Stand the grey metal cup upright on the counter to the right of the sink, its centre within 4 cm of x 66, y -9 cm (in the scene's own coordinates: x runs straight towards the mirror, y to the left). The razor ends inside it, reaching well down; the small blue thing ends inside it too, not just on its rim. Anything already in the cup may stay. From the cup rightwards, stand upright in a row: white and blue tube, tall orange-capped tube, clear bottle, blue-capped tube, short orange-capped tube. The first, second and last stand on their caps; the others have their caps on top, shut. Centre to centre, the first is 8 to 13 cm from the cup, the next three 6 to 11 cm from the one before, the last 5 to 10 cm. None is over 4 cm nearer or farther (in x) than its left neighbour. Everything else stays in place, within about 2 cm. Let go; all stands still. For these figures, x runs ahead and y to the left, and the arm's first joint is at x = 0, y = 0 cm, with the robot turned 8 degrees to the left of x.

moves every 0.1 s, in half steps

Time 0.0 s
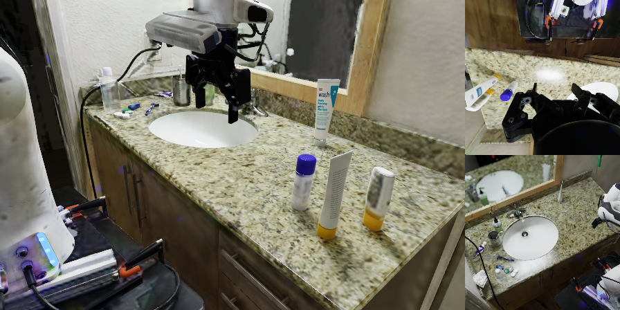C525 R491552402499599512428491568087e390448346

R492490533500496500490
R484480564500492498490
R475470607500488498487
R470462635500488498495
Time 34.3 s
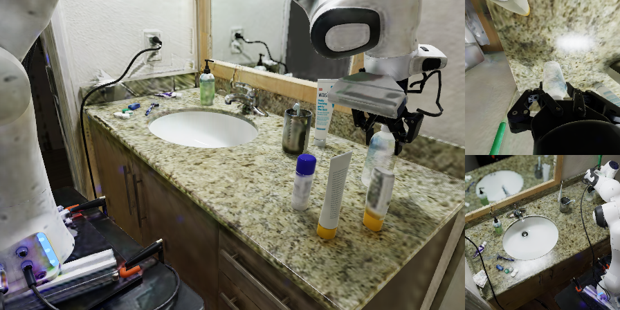C525 R583572412527594521437501578061e456468398

R498500500500500500520
R498502500500500500513
hold
R496502501
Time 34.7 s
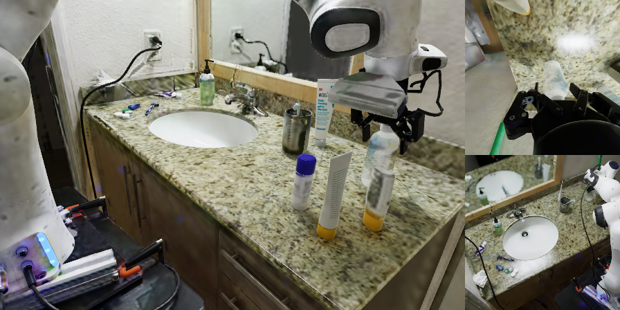C525 R583572412528594521437501578080e455468398

R496502501
R496502501
R496502499
R496502499
R496502499
R496502499
R493472496
R487442493
R482410489
R475386485
R455384497
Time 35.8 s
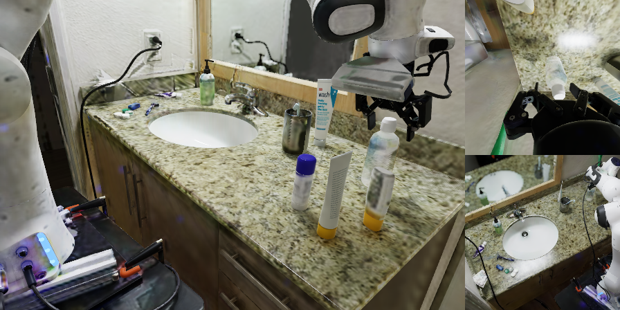C525 R585564411530593521438502578080e454466396

R440394510501496504500
R414418532501494504493
R389442546500494506493
R362464564500492506492
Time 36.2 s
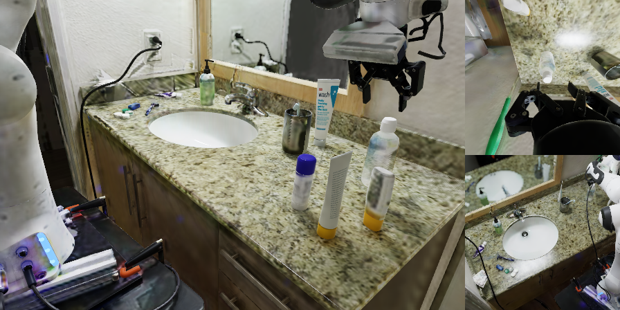C525 R578548417530593523435502576073e444458392

R345476574503492505500
R337486581503492503500
R331494581504492501500
R331500579504490501500
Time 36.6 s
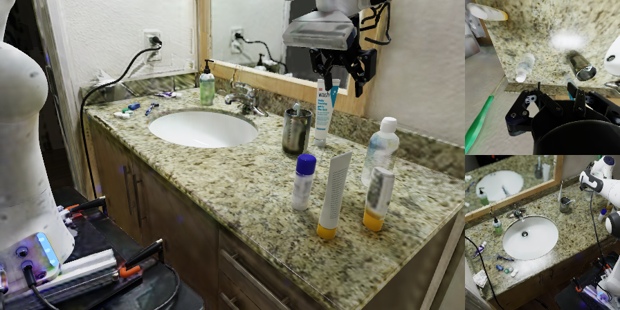C525 R560546431529592524432502573070e432451387

R331504579506490501500
R333508582506490501494
R335510580506490500494
R337514581506490500494
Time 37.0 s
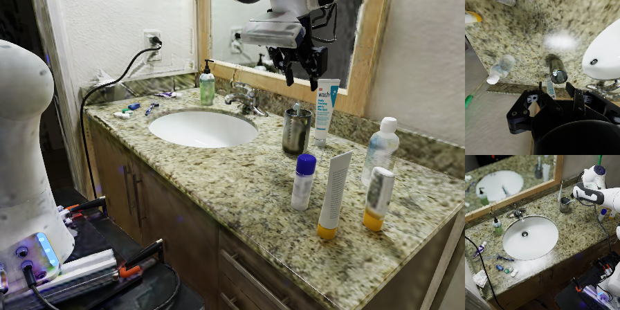C525 R539546446529592528429501570064e423446378

R340516579506490500500
R344520578506490500500
R348520577504490499500
R351522576504490499500
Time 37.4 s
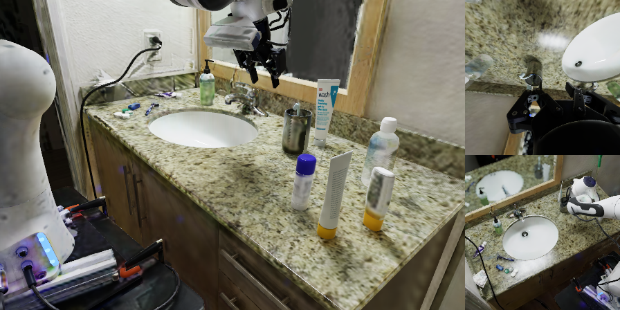C525 R519548461528591532425500566063e418445373

R353524576502490499500
R355526575502490499494
R357528575502492499494
R360528574502492499494
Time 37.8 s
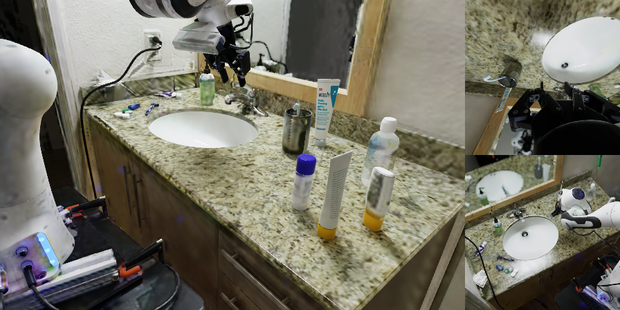C525 R498552476527590535422500562057e414444373

R362530574502492499500
R366530573502492499500
R370532574503492497500
R373538577503492497500
